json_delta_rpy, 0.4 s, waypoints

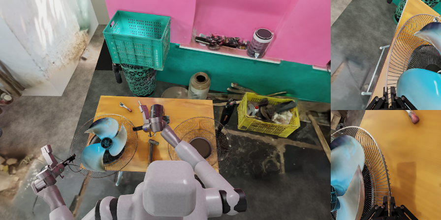R 513 194 122, 28 62 -73, 29 -78 -55, 4. L 362 576 118, 71 -14 -69, 23 -88 41, 5. Camera -83 10 1318, 52 -2 -85, -7 -100 -1

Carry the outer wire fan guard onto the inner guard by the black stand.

{"right": {"position": {"x": -6.9, "y": -46.7, "z": 73.7}, "rotation": {"roll": 0.6, "pitch": -0.7, "yaw": -1.7}, "grip": 0.00}, "left": {"position": {"x": 12.5, "y": -49.9, "z": 70.9}, "rotation": {"roll": 0.1, "pitch": -1.3, "yaw": -2.9}, "grip": 0.00}}
